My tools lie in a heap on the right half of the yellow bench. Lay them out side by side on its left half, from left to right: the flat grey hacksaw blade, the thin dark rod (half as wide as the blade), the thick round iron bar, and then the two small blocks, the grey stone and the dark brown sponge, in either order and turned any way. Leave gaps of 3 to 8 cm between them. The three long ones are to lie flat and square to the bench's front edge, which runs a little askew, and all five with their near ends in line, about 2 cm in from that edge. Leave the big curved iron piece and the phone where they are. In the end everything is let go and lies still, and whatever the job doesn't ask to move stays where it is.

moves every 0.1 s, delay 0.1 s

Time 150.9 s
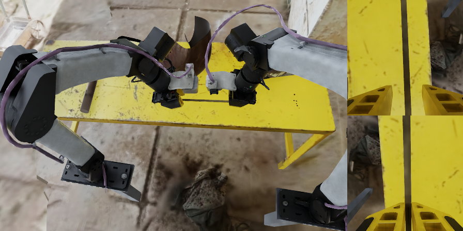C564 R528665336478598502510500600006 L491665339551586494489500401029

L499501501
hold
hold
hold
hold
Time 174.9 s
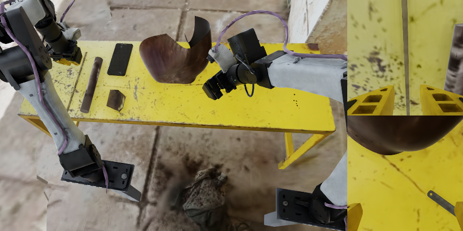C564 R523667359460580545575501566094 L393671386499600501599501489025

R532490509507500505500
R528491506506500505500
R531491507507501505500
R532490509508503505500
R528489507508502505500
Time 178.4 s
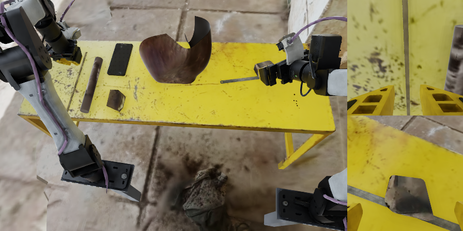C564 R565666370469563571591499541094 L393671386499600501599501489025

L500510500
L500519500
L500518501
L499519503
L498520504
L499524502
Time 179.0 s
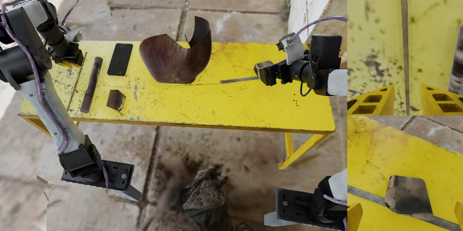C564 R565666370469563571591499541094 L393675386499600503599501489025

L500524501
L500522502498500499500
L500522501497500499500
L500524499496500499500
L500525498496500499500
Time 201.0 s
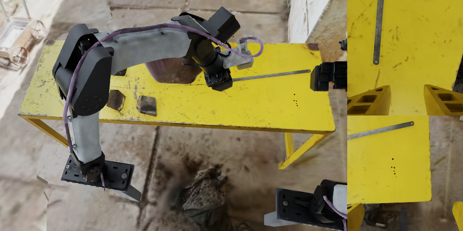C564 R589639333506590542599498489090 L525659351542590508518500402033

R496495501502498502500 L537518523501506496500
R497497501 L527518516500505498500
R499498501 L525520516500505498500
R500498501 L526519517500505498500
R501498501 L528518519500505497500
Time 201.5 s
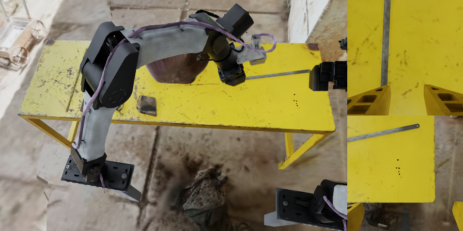C564 R587639332504590544600500491090 L538662358547588508513501401033

R501498501 L524521518499505499500
R501498501 L517522514498504500500
R501498501 L514520513499503500500
R501498501 L509519511498503501500
R501498501 L505518508498502501500
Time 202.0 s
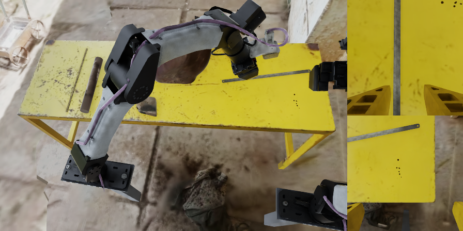C564 R587638333504590544600500491090 L548665365551586507510502401033

L504518507498502501500
L502519506498502502500
L504519507498502501500
L503519507498502501500
L502520506498502502500
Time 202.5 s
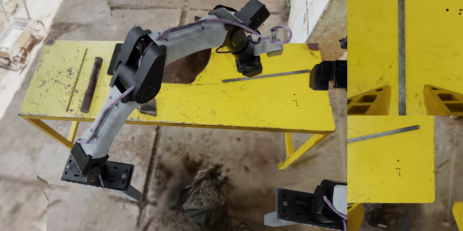C564 R587638333504590544600500491090 L551666367552585507509502400033

L501519506498502502500
L500518504498502502500
L497517502498501502500
L496517501498501502500
L496516502498501502500
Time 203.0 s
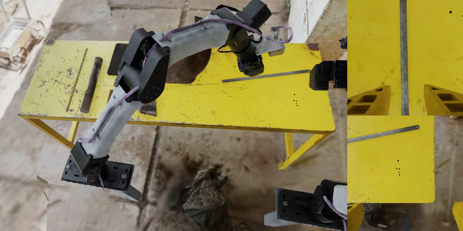C564 R587638333504590544600500491090 L552667368552585506508502400033

L496516502498501502500
L496516502498501502500
L497512501
L499506500
hold
L501499498
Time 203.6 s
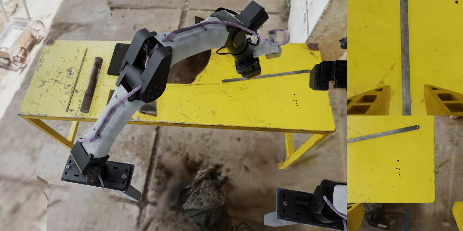C564 R587638333504590544600500491090 L551671368550586504508500400033

hold
L503509500
L505518502
L505518502
L506521502
L507518502
L508514502
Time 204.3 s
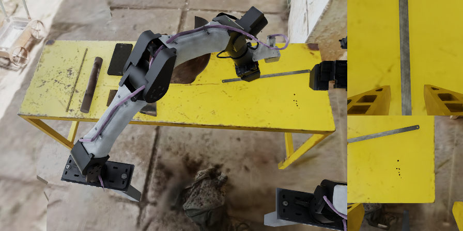C564 R587638333504590544600500491090 L551678369549587503508499400033

L508512502
L508508501
L508506501
L508506500
L508507500
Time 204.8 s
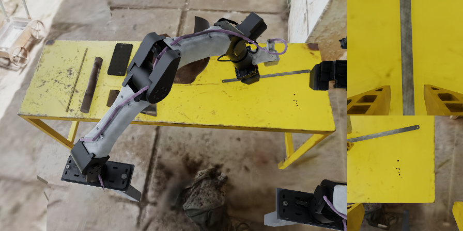C564 R587638333504590544600500491090 L552682369549587503508499400033

L509507501
L508506501
L507503501
L506503500
L505503500
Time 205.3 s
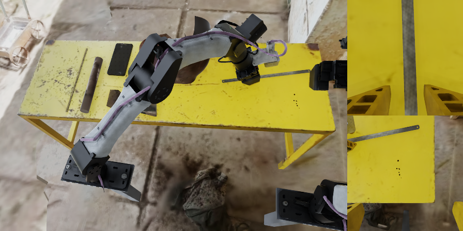C564 R587638333504590544600500491090 L553683370550586504507500400033

L505503500
L504503500
L503503499
L502503499
L501503499
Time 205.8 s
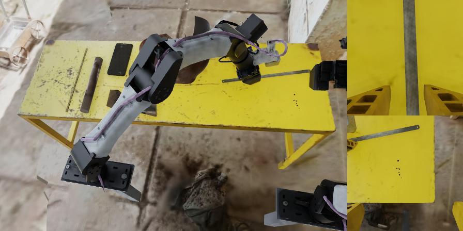C564 R587638333504590544600500491090 L554683370551586504507500400033

L500503499
L499503499
L499503499
L499503499
L499503499
L499503499
L498503499
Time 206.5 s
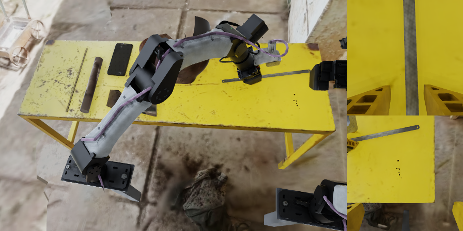C564 R587638333504590544600500491090 L554683370551586505508501400033

L498503499
L498503499
L498503499
L498503499
L498503499
L498503499
L499494499
L498486498
L496474497
L493464496
L487458497
L483453498502500498500
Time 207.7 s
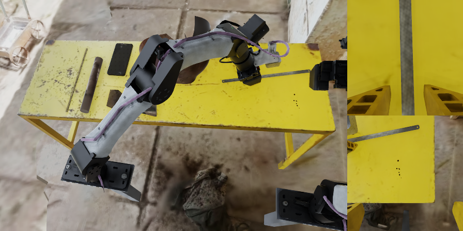C564 R587638333504590544600500491090 L552683368547588503508499400033

L486453500503500497500
L494453503504500495500
L501456506505500493500
L501461506504500493500
L502462506504500494500
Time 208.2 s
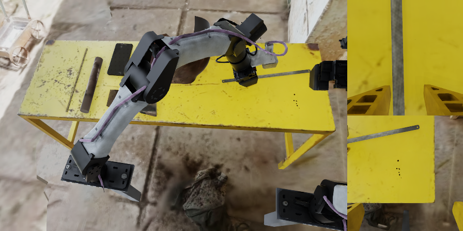C564 R587638333504590544600500491090 L549681366545589502508498400033

L504460507505501493500
L504460508505500493500
L503466507504500494500
L502479505502500496500
L500494503
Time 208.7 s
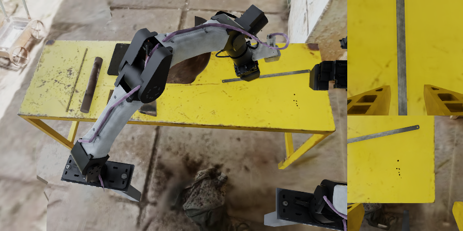C564 R587638333504590544600500491090 L550670368550586506508502400033

L500504501
L500505500
L501505499
L501505499
L501506499
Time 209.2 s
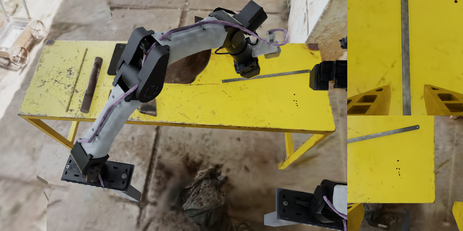C564 R587638333504590544600500491090 L550669368551586506508502400033

L500507499
L499508499
L499508499
L499508499
L499507499
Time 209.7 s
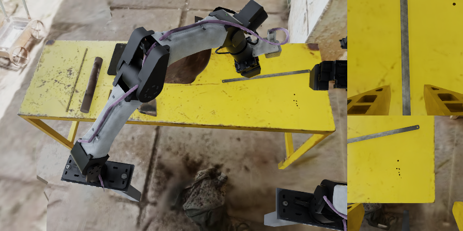C564 R587638333504590544600500491090 L550670368551586505508501400033

L499504500
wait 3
L504509502
L507518503
L507518503
L508518503
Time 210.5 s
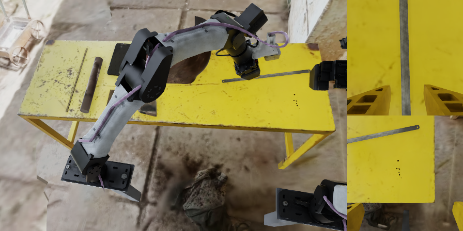C564 R587638333504590544600500491090 L550675368549587504508500400033

L510512503
L512508504
L512507503501500497500
L510505502
L510504501
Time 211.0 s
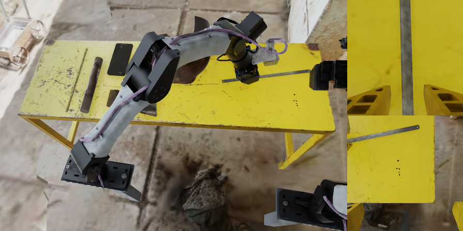C564 R587638333504590544600500491090 L552681369549587503508500400033

L509504500
L510504500
L510505499
L509504499
L508503499
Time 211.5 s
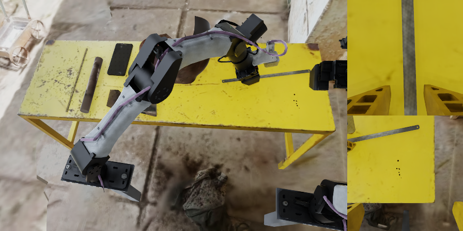C564 R587638333504590544600500491090 L553683370549587504508500400033

L507503498
L506503497
L505503497
L505503497
L504503498
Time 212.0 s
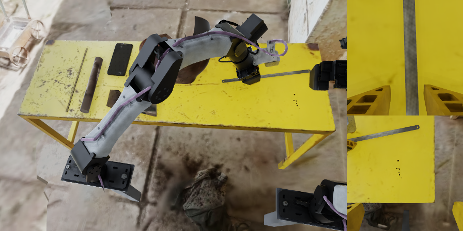C564 R587638333504590544600500491090 L554683370550586504508500400033

L502503499
L501503498
L500503498
L500503498
L499503498
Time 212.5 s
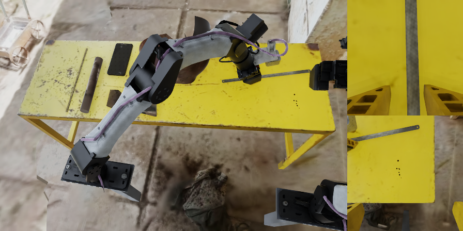C564 R587638333504590544600500491090 L554683371551586505509500400033

L499503498
L499503498
L499503498
L499503498
L498503499
L498503499
L498503499
L498503499
L498503499
L498503499
L498503499
L499503499
L498493499
L498484499
L502472499500500498500
L506461501501499493500
L512455503502499486500
L516448504503498480500
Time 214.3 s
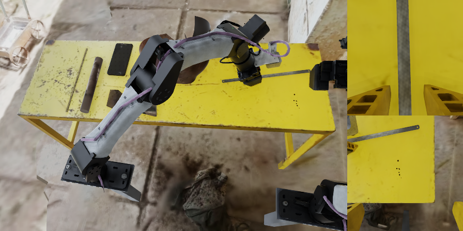C564 R587638333504590544600500491090 L554683368550587503509498400033

L515449504503499481500
L515449506504500483500
L516450509505500485500
L513451509505500487500
L511451508504500488500
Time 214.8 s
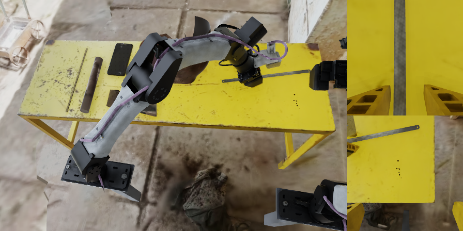C564 R587638333504590544600500491090 L555682368555583503510497401033

L510452507504500489500
L509455507504500490500
L507463506504500492500
L504478504503500495500
L501494501
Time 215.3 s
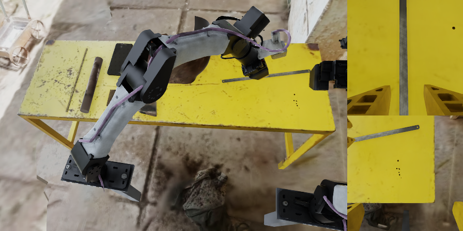C564 R587638333504590544600500491090 L559669369564577506509500400033

L498505500
L497509499
L498507500
L498506500
L498506500
L498506500
L498505500
L498505500
L498505500
L499505500
L499504500
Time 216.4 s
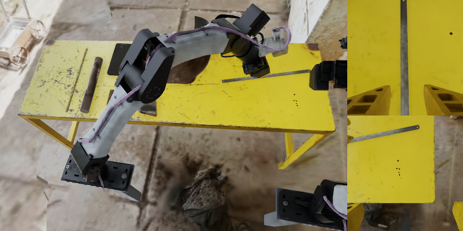C564 R587638333504590544600500491090 L559669368564577506509500400033

L499503501
L499503501
L499503501
L500503501
L500502501
L504512503
L509521504500501499500
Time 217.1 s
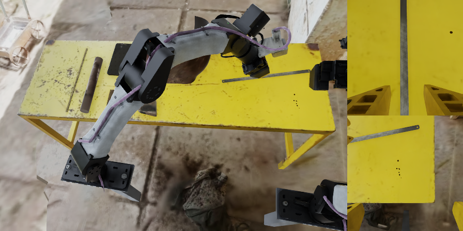C564 R587638333504590544600500491090 L558670368564577506509500400033

L509520504
L511518505
L514509505502501496500
L517502506503501495500
L517501505503501495500
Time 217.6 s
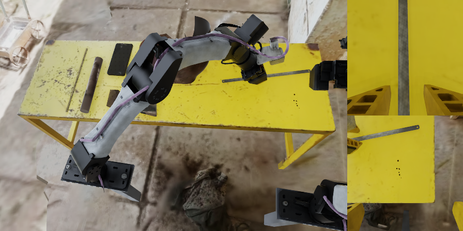C564 R587638333504590544600500491090 L559680369561579504509498400033

L514500504502501496500
L512501504502501496500
L511501503502500496500
L511501503502500496500
L512502503502500496500
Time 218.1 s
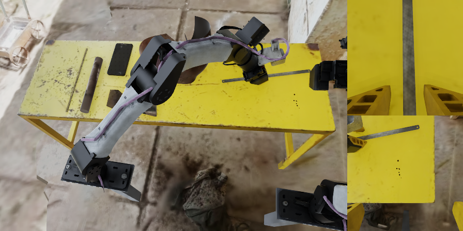C564 R587638333504590544600500491090 L561683371563578505509499400033

L512503502501501497500
L510503501
L507503499
L505503497
L504503497
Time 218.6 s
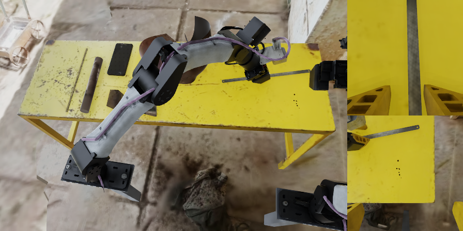C564 R587638333504590544600500491090 L563683372564577506509500400033

L504503497
L504503497
L503503497
L503503497
L501503497
L500503498
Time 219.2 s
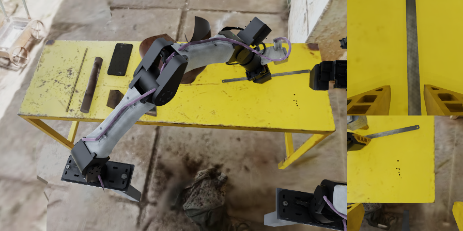C564 R587638333504590544600500491090 L564683371565576506509500400033

L499503498
L499503498
L499503498
L499503498
L499503498
L499503498
L499503498
L499503499
L499503498
L499503499
L499503499
L499503499
L499503499
L499503499
L499503499
L499502499500500501468
L499502499500500501468
L497503500500499501487
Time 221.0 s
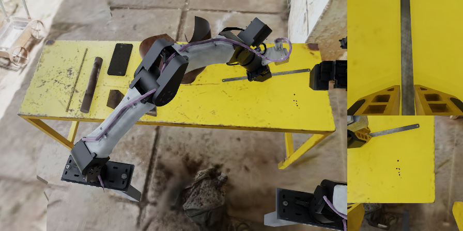C564 R587638333504590544600500491090 L565683371565575505508500400011

L497502501500499501490
L497502501500499501490
L497503501500499501490
L497502501
L497503501
L497502501
L497502501
L497502501
L497502501
L497502501
L497503501
L497493500
L496483500
L490473496
L483464491
L474458485
L471452483
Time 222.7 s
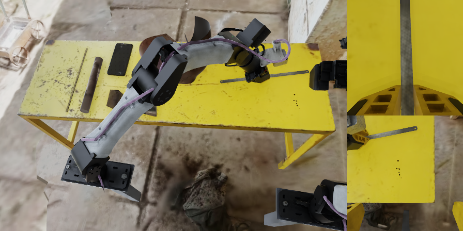C564 R587638333504590544600500491090 L560682367563578502508497400012

L470449484504498497490
L472447486506498494490
L474446488507498492490
L476444491508499490490
L488445499509499489490
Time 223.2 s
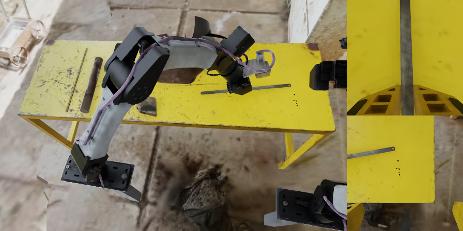C564 R587638333504590544600500491090 L542680354556583498508492401012

L489444500510499488490
L488444499511499487490
L485446498511499487490
L483445500511500487490
L482446503512500487490
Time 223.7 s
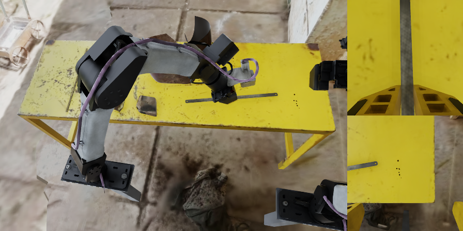C564 R587638333504590544600500491090 L529676345555583498508492401011

L477449502511501487490
L472452504510501488490
L471453507510501487490
L471455506510502487490
L482457507510503487490
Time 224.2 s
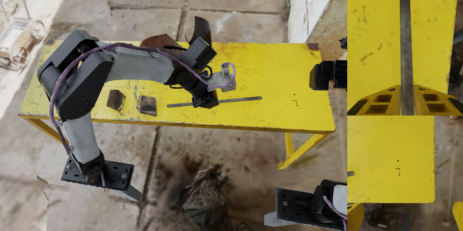C564 R587638333504590544600500491090 L513672341556583499509493401011

L481459507509504488490
L478461507509505488490
L468464505508505489490
L464465504508505490490
L464466504508506490490
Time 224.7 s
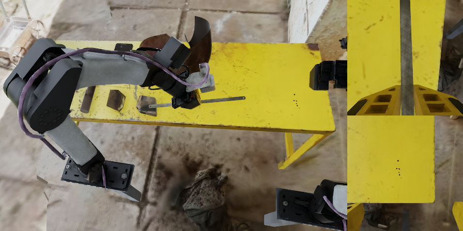C564 R587638333504590544600500491090 L499668340558581499507494400011

L474469504508506491490
L473471504507506492490
L471473504507507492490
L465474504507506492490
L464474504507507492490
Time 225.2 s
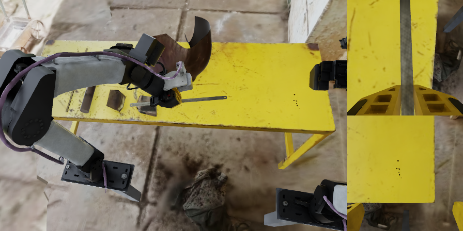C564 R587638333504590544600500491090 L485667341559580498505493400011

L467475503508508493490
L469476503508508493490
L470478503508508493490
L470478503508507493490
L471478504508507493490
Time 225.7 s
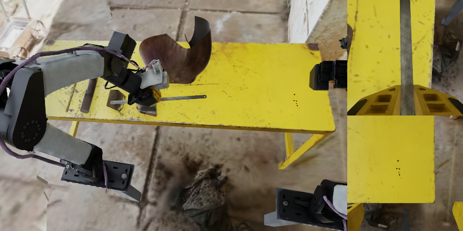C564 R587638333504590544600500491090 L470666342560580496502493400011

L472478504508507494490
L472477506509506494490
L472477509509505494490
L472479510508504494490
L471480510508504495490
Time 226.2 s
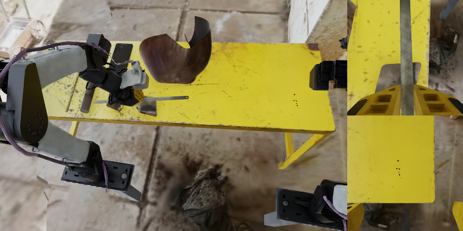C564 R587638333504590544600500491090 L457665343561579494500493400011

L471480510508503495490
L470480511509502495490
L469481511508500496490
L468482512508499496490
L466482513508498497490
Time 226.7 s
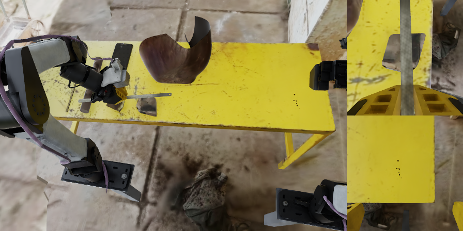C564 R587638333504590544600500491090 L444665345563578496502493400011

L464483514508497498490
L462484514508494499490
L460485515507492499490
L457486516507490500490
L455486519506488501490
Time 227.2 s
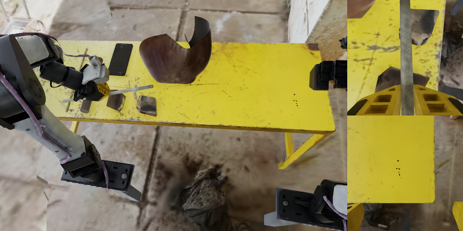C564 R587638333504590544600500491090 L429665350565576505513495401011

L466486515506490501490
L467486516506488502490
L464487518505484502490
L465487519505484502490
L462488524506480502490
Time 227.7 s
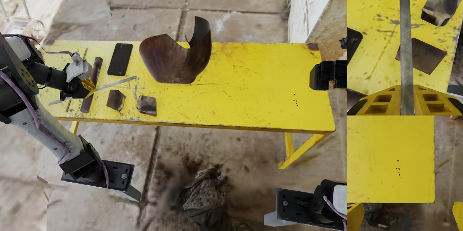C564 R587638333504590544600500491090 L415666355563576516532494405011

L461488526506477503490
L459488530507473503490
L457487533508471503490
L459486535508470503490
L460486535508470502490
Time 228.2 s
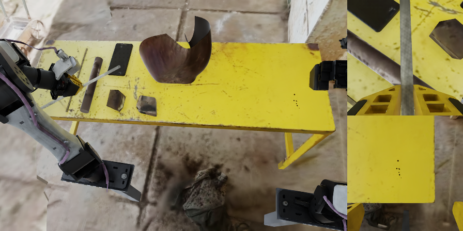C564 R587638333504590544600500491090 L403668362552578533559495419011

L461487534508469502490
L461488533508469501490
L460490531507468501490
L458489531507468502490
L457491531507468504490
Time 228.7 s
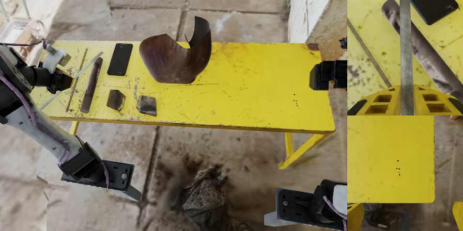C564 R587638333504590544600500491090 L393670371538578549583494445011

L456492531507468505490
L456495531507467505490
L455496533507468506490
L461499531507472506490
L468499528508478506490
